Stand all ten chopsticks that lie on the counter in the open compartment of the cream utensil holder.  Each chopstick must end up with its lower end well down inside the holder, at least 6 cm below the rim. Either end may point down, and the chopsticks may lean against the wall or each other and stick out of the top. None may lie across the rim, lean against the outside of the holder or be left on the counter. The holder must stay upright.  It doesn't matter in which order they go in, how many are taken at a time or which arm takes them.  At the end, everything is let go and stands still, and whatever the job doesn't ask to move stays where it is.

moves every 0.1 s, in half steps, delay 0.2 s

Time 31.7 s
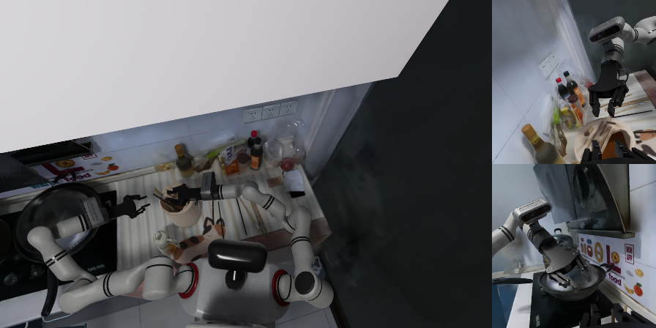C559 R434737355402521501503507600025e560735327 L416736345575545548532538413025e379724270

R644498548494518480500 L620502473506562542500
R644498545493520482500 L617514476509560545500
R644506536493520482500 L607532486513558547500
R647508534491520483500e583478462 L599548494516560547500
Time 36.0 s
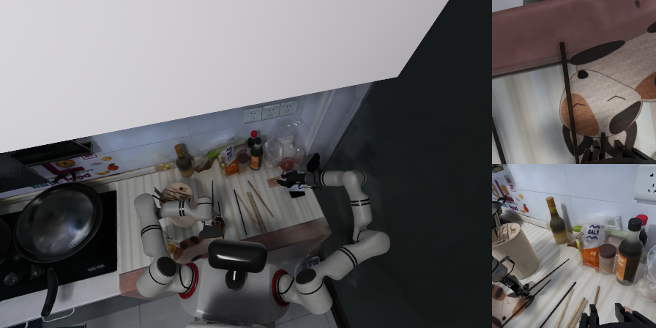C559 R545751379435568533557515581035e609715305 L467813351499599515400501492021e416729333

R487520504492504494500 L504506499499500499491
R482528507490504493500 L504506499500502500493
R476532507490506490500 L506482497500500497495
R476536507489508489500 L507460496500500497495
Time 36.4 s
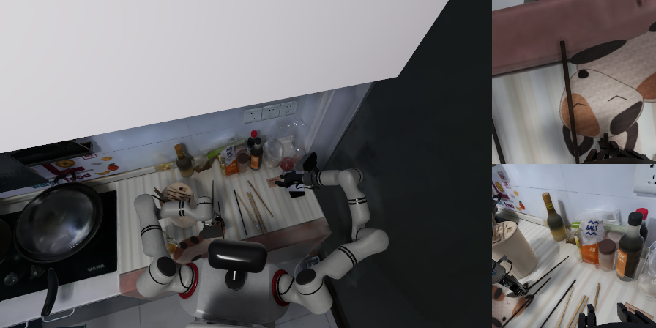C559 R544754380437571531559518578036e608714307 L467813351500599515400501492008e416729333

R473536507489506489500 L507424501500494492495
R472538509487506490500 L510400501497488486495
R472536509489508489500 L510380504496478476504
R472536509489508489500 L513370504494472466500
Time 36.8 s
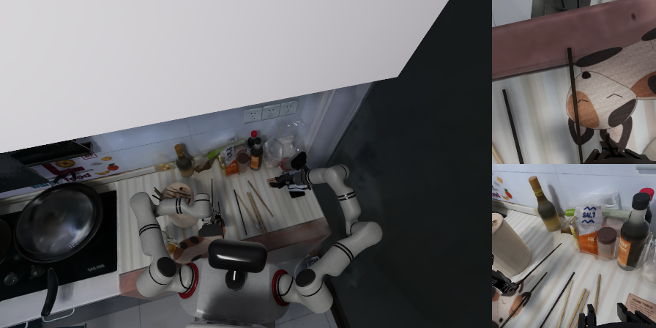C559 R539762381445578528565520573036e603713312 L469802350504599514401505489005e413724333

R470536507490508490500 L503366506494464455500e425472453
R472538506491508489500 L497368506494458449500e418488438
R473536504491508489500 L483374506491456446500
R472534506491508489500 L479374507493454442500
